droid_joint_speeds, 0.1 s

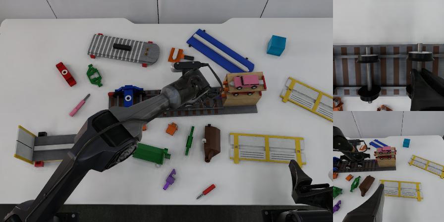R joints 0 2 -28 -1 62 0, 113 -308 289, 84 3 -55, 2 -100 -2, 99. L joints -49 147 -119 16 55 -59, 393 -69 40, 29 0 -96, 5 -100 1, 7. Camera 11 5 845, 38 0 -92, -2 -100 -1

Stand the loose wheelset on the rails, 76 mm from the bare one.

[0.00, 0.00, 0.00, 0.00, 0.00, 0.00, 0.00, -0.01, 0.02, -0.04, 0.00, 0.02, 0.00, 1.00]
